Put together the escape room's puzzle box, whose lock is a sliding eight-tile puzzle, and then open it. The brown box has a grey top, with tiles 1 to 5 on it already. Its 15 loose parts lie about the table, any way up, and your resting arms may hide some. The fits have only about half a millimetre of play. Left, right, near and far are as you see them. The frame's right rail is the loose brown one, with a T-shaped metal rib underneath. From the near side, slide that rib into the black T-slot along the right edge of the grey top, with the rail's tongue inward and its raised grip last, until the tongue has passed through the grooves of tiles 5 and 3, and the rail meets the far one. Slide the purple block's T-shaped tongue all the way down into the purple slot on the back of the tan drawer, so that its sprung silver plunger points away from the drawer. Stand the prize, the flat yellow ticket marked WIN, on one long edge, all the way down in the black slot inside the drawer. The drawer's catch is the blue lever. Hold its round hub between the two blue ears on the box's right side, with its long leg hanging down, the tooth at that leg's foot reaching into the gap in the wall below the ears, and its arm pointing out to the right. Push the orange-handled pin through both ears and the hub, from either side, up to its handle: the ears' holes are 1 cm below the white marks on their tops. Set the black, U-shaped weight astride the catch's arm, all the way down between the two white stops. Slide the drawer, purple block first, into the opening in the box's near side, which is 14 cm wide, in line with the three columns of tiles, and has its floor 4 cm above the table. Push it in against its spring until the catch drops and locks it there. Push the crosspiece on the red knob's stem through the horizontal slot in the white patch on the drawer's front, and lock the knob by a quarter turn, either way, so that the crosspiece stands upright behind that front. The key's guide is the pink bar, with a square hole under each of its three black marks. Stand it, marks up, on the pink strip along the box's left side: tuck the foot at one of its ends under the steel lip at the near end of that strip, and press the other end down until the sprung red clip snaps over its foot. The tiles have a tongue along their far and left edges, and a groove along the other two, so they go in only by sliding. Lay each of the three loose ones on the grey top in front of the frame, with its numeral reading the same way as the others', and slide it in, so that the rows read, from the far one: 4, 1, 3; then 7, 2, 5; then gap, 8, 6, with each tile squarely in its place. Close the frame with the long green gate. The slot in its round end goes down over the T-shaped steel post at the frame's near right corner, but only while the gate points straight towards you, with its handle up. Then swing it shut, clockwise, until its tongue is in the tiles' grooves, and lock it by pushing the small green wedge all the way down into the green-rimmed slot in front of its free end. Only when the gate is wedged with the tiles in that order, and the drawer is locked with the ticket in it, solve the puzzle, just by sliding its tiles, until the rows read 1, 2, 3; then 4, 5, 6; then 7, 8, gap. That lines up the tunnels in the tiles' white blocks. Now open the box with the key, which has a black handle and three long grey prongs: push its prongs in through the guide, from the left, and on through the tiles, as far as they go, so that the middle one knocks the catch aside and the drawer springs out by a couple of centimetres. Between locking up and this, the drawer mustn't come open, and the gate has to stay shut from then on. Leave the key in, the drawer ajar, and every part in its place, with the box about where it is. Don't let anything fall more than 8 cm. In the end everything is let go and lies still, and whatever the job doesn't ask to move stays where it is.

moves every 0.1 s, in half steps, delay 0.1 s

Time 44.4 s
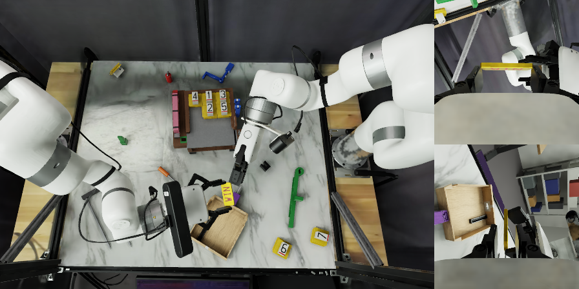C570 R511697293472549418533586540022 L507699287596510527477466591065

R493516474
R496510482
R497506490500500500478
R500504496500500500478
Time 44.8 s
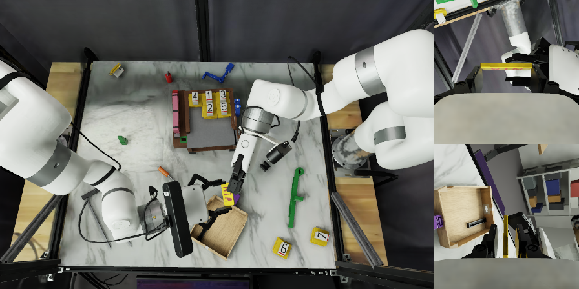C570 R509699288472549418533586540018 L507699287596510527477466591065

R501502498500500500487
R500500500500500500495
R500500500500500500495
R500500500500500500495
L498500499500500500514
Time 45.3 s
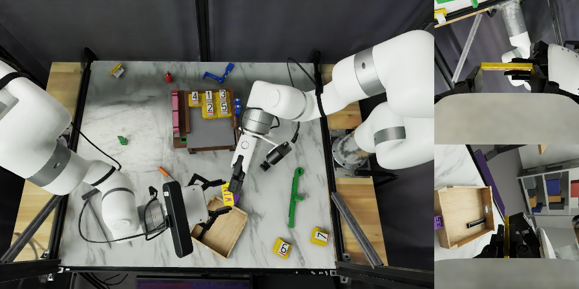C570 R509700288472549418533586540005 L507699287596510527477466591065

L498500499500500500513
L496500499500500500511
L494498498
L483498494
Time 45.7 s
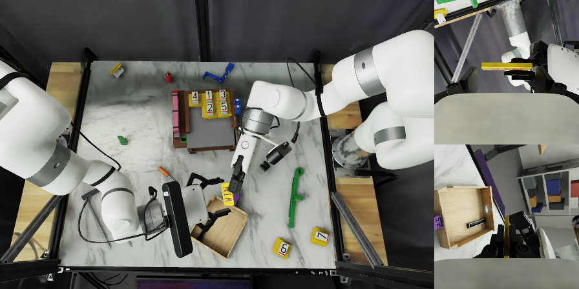C570 R509700288472549418533586540005 L507699287596510527477466591077

L473496492
L458484504494494498500
L451468518486488497500
L469442555471478491500
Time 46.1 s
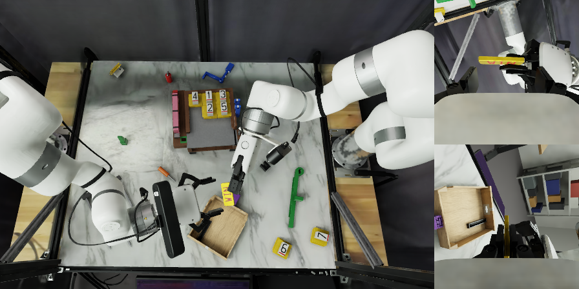C570 R509700288472549418533586540006 L500697288595510531474469591077

L490424590460466487500
L494424602456462486500
L491432599455462483500
R495504496498504495495 L484446599456462481500
